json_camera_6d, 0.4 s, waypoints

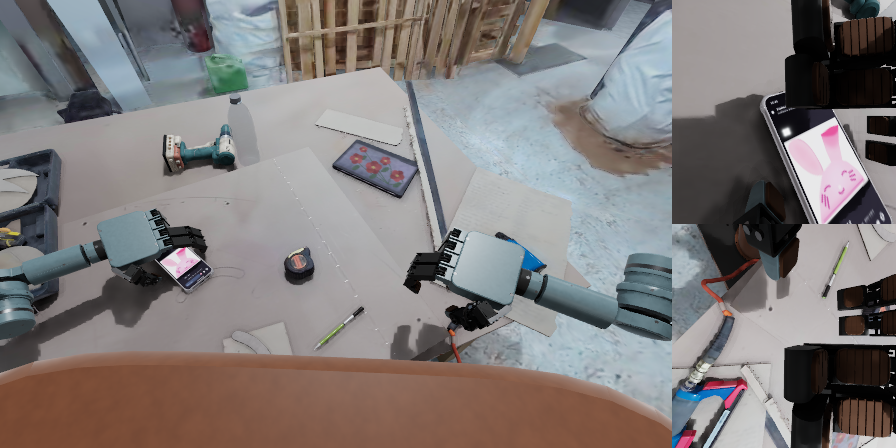R 187 134 593, -1 60 80, 62 63 -47, 58, tips -74 -68 112, -85 -135 118, -64 -150 116, -14 -81 61, 5 -92 52. L -393 88 760, -18 49 85, 59 -64 49, 101, tips -76 60 116, -98 174 111, -74 186 108, -12 82 61, 8 92 53. Base. Camera 687, 3 -61 -79
{"right": {"position": [0.187, 0.134, 0.593], "rotation": [0.788, -0.491, 0.373, 0.616, 0.634, -0.467], "gripper": 0.058, "thumb": [-0.074, -0.068, 0.112], "index": [-0.085, -0.135, 0.118], "middle": [-0.064, -0.150, 0.116], "ring": [-0.014, -0.081, 0.061], "little": [0.005, -0.092, 0.052]}, "left": {"position": [-0.393, 0.088, 0.760], "rotation": [-0.784, -0.595, 0.175, 0.593, -0.637, 0.493], "gripper": 0.101, "thumb": [-0.076, 0.060, 0.116], "index": [-0.098, 0.174, 0.111], "middle": [-0.074, 0.186, 0.108], "ring": [-0.012, 0.082, 0.061], "little": [0.008, 0.092, 0.053]}, "base": [0.000, 0.000, 0.000]}

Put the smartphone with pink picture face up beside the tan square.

{"right": {"position": [0.187, 0.134, 0.593], "rotation": [0.787, -0.491, 0.374, 0.617, 0.634, -0.466], "gripper": 0.060, "thumb": [-0.074, -0.068, 0.112], "index": [-0.085, -0.135, 0.118], "middle": [-0.063, -0.150, 0.116], "ring": [-0.014, -0.082, 0.062], "little": [0.005, -0.092, 0.053]}, "left": {"position": [-0.392, 0.086, 0.763], "rotation": [-0.782, -0.597, 0.179, 0.597, -0.635, 0.490], "gripper": 0.060, "thumb": [-0.072, 0.068, 0.111], "index": [-0.091, 0.158, 0.115], "middle": [-0.062, 0.158, 0.114], "ring": [-0.012, 0.082, 0.061], "little": [0.008, 0.091, 0.053]}, "base": [0.000, 0.000, 0.001]}
